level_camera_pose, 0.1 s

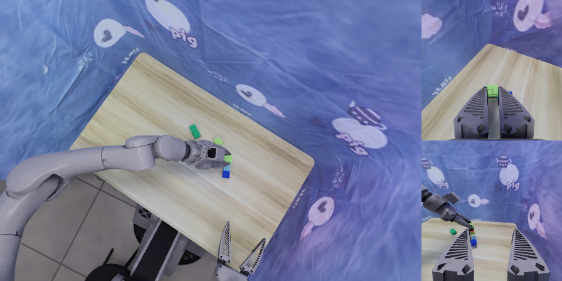R 117 758 -210, 39 34 86, 91 2 -42, 119. L 67 885 39, 62 78 -6, -8 -1 -100, 30. Camera 1012, 0 99 13, 100 0 0
R529689197539534586591502458119 L517721260562578494492499400030

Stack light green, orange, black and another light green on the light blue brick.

L521720257562578491486500401024
